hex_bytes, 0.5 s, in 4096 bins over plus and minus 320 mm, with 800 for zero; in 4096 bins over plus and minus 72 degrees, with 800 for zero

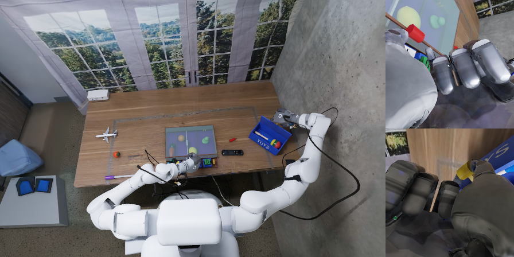R 540 1159 727, 35 84 41, 75 0 -66, 22, tips -42 -151 240, -41 -181 240, -15 -141 140, 8 -146 132, 23 -149 128. L -9 1224 512, -7 50 86, 100 -1 9, 38, tips -64 137 233, -63 182 232, -27 144 136, -6 144 133, 13 147 129. Camera 1353, 0 86 51, 100 0 0

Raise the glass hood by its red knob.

80480A8037FF804805D978008008008008008008008008008008008008008008007FC8087FC7FC7FE8058D9800800800800800800800800800800800800800800800
